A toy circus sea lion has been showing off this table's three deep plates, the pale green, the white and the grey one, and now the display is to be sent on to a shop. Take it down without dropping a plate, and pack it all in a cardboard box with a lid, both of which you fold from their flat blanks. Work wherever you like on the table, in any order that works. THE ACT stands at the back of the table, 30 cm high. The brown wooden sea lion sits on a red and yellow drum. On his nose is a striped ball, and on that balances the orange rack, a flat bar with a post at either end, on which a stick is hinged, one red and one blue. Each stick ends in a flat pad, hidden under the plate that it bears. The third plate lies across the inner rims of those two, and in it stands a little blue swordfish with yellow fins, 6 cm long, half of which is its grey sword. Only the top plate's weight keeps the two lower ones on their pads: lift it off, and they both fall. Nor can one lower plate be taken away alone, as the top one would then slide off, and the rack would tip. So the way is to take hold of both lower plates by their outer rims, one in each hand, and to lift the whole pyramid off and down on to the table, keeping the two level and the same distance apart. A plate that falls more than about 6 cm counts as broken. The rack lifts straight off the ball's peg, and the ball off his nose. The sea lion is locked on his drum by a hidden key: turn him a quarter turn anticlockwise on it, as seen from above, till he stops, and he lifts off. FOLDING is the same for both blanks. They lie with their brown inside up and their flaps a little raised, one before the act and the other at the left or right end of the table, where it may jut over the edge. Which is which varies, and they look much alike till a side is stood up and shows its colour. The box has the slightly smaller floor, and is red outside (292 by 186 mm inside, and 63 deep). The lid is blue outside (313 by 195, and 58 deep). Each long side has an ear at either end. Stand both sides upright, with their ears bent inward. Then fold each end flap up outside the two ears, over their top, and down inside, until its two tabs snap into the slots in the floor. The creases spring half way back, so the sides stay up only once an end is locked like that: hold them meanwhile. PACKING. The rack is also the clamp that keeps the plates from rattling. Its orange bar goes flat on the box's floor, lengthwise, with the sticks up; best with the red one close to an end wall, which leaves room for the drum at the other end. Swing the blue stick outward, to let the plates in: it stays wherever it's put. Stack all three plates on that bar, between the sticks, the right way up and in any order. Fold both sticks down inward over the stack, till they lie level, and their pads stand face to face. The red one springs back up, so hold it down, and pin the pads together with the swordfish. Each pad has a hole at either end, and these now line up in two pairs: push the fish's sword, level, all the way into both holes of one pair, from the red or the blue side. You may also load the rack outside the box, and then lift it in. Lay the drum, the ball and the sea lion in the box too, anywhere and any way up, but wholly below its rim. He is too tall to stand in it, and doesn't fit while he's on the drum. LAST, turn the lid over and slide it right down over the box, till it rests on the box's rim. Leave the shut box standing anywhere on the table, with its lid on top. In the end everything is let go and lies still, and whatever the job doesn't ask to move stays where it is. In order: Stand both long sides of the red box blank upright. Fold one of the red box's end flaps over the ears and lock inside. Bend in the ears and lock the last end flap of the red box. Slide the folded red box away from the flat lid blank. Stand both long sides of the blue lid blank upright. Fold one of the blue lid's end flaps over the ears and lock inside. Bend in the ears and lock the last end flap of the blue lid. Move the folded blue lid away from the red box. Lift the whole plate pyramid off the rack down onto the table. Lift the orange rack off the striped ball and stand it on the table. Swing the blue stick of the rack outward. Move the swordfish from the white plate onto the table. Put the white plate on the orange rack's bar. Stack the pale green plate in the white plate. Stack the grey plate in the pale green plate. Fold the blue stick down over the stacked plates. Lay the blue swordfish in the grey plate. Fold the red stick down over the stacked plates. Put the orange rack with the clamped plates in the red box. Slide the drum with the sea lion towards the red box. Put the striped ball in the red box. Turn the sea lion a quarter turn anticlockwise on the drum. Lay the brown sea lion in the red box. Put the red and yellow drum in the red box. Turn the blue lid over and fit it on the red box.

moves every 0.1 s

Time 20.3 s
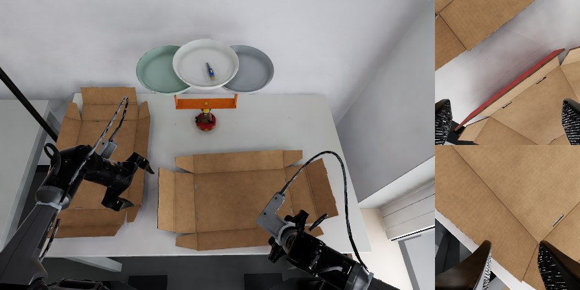C562 R548691288506595532560471574042 L452678313538592508549472583094

R511493501501500493500
R511493501501500493500
R512494501500501493500
R512493501501501493500
R512493501501501493500
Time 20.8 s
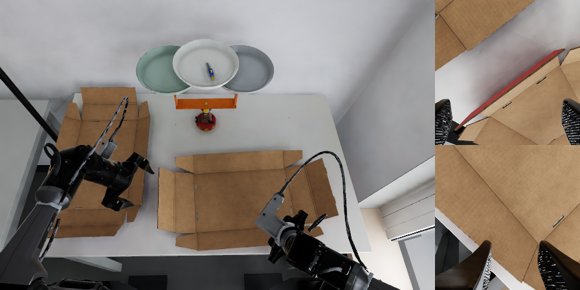C562 R548691288506594532559471575042 L452678313538592508549472583094

R512493501501501493500
R513494502500501493500
R513493502500501493500
R512494501500501494500
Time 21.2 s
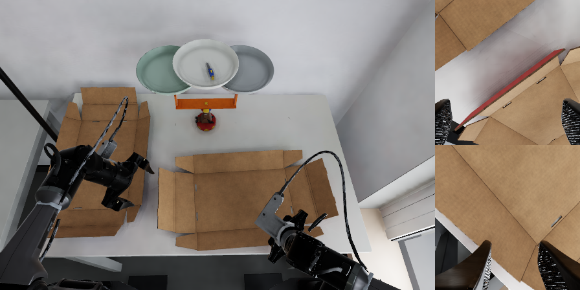C562 R548691288507594533559470575042 L452678313538592508549472583094

R511495501500501494500
R510496501500501494500
R510496501500501494500
R510495501500501495500
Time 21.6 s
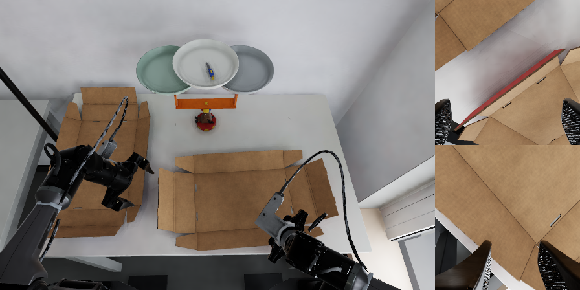C562 R549691288507594533559469575042 L452678313538592508549472583094

R510495500500501495500
R510495500500501495500
R510496500500501495500
R509496500500501495500
R510496500500501494500
R510496500500501494500
R510496501500501494500
R509495500500500495500
R508495500500500495500
R508495500500500494500
R508496500500499494500
R508496500500499494500
R508496500500499494500
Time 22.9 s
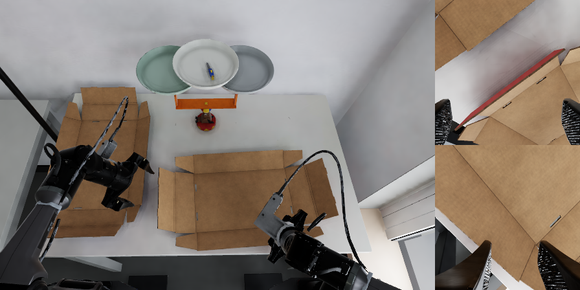C562 R548691288507594533558469575042 L452678313538592508549472583094

R509496500500499494500
R509495500501499494500
R508495500501499494500
R509496500500500494500
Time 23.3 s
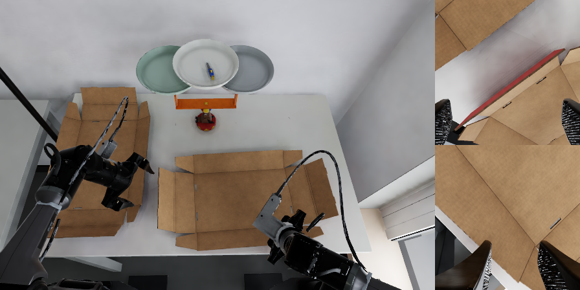C562 R548691288507594534556468577042 L452678313538592508549472583094

R510496500500501494500
R510496501500501494500
R510496501500501494500
R510496501500501494500
R510495501500501495500
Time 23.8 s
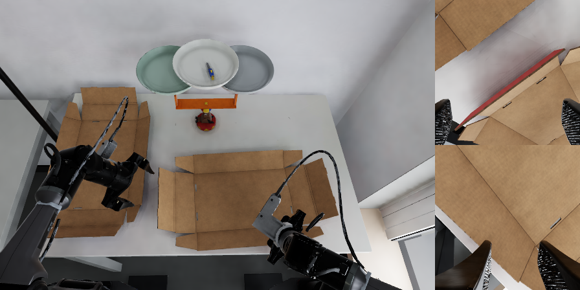C562 R548691288508594533556468577042 L452678313538592508549472583094

R510495501500501495500
R509495501501501495500
R509495500500501495500
R509495500500501495500
R510495501500501494500
R510496500500501494500
R510496500500501495500
R509495500500501495500
R509496500500500494500
R509496500500500494500
R509495500501500494500
R509495500501500494500
R509495501501500494500
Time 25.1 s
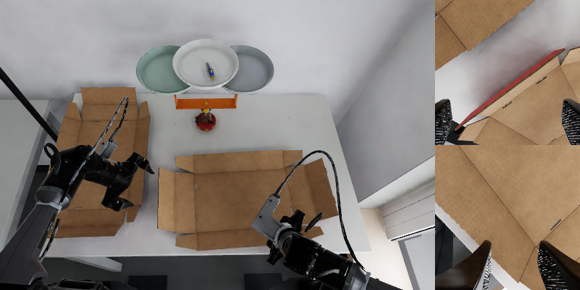C562 R547691288508594534554467577042 L452678313538592508549472583094

R509496501500500494500
R509496501500500494500
R508496500500500493500
R508495500501499494500
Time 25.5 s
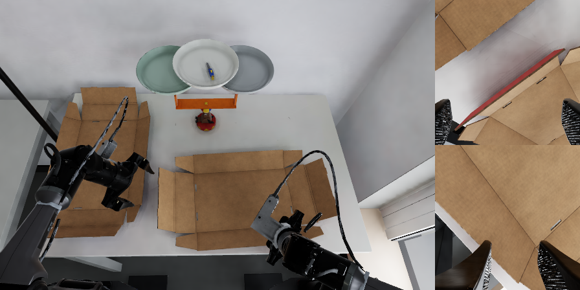C562 R547691288508594534553467578042 L452678313538592508549472583094

R509495501501500494500
R510495501501501494500
R510495501500501494500
R510495501500501494500
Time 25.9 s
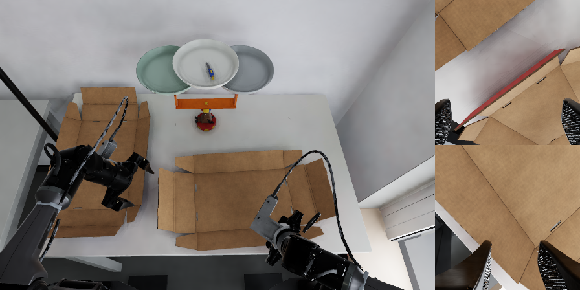C562 R547691288508594534552467578042 L452678313538592508549472583094

R510495501501501495500
R510496501501501495500
R511496501500501494500
R511496500500501494500
R511496500500501494500
R510496501500501494500
R511496501500501494500
R511496501500501495500
R510495501500501495500
R510496500501501494500
R509496500501500494500
R509496500500500494500
R510496500500500494500
R510496500501500494500
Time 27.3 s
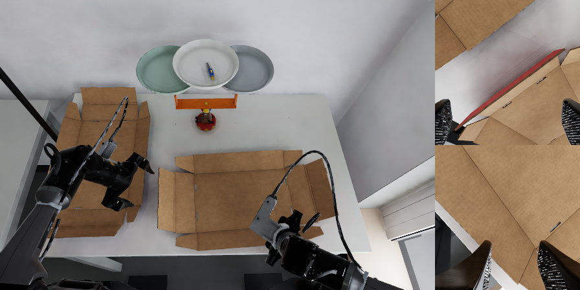C562 R546691288508593535552466579042 L452678313538592508549472583094

R509496500501500494500
R510496500501500493500
R510496501500500493500
R510496501500500493500
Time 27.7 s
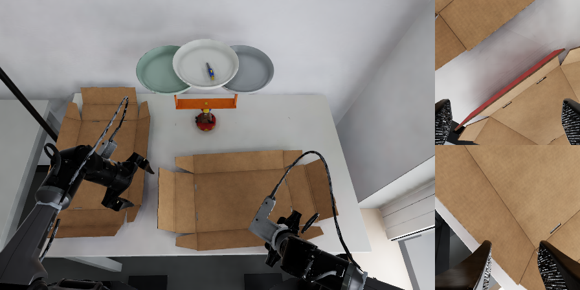C562 R546691288508593535550466579042 L452678313538592508549472583094

R510496501501500493500
R510495501501500494500
R510495501501501494500
R511495501501501494500
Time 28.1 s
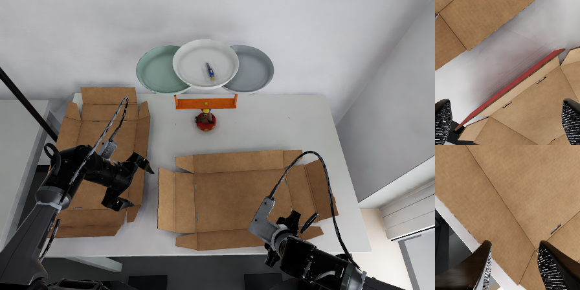C562 R546691287508593535550465580042 L452678313538592508549472583094

R511495501501501494500
R511495501501501494500
R511496501500501494500
R511496501500502494500
R511496501501501494500
R511495501501501494500
R511495501501502494500
R511496501500502494500
R511496501500502494500
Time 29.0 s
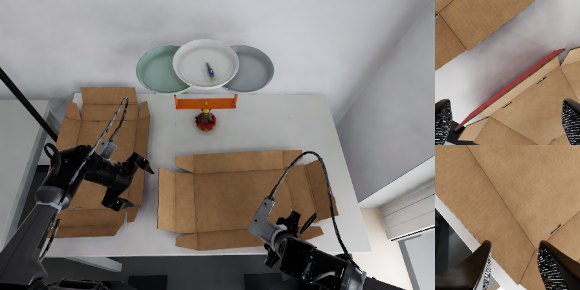C562 R546691287509593535549465580042 L452678313538592508549472583094

R511495502501501494500
R511495502501501495500
R512495502500502495500
R512496501500502495500
R512496501500502495500
R512496501500503495500
R512496501500503495500
R512497501500503495500
R513497501500503495500
R513497501499503495500
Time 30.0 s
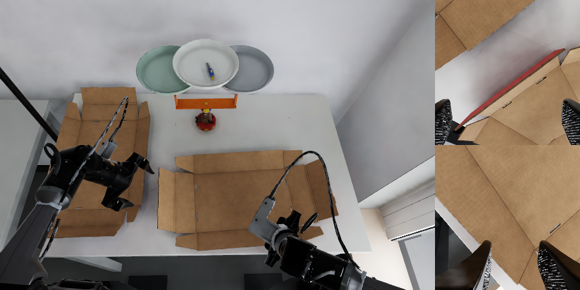C562 R546691288509593535550465579042 L452678313538592508549472583094

R513497501499503496500
R512497501499503495500
R511496500500502495500
R511496500500502495500
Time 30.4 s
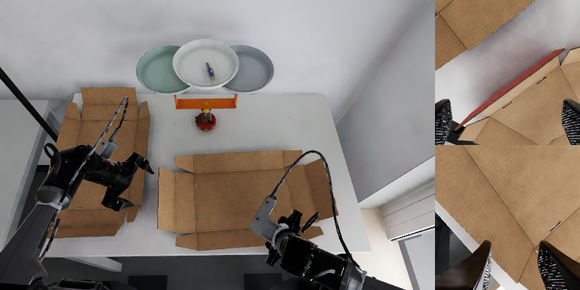C562 R547691288510593534551466579042 L452678313538592508549472583094

R511496500500502495500
R511496500500502495500
R510496500500502495500
R510496500500502495500
R510496500500502495500
R510496500500502495500
R510496500500502496500
R509497500500501496500
R506497501
